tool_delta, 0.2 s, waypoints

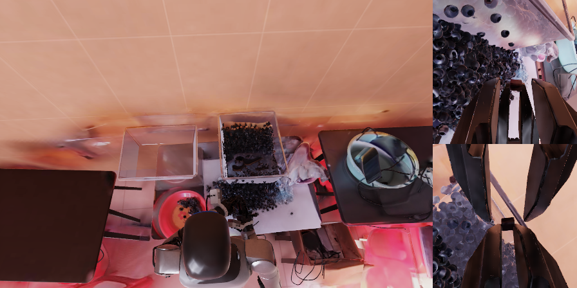R 97 949 189, -25 -28 93, 55 -83 -10, 8. L 82 938 194, 68 40 61, 56 -82 -10, 23. Camera 1073, 0 90 43, 100 0 0

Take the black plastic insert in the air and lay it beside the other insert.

R500500492500500500492 L508501498500500500501
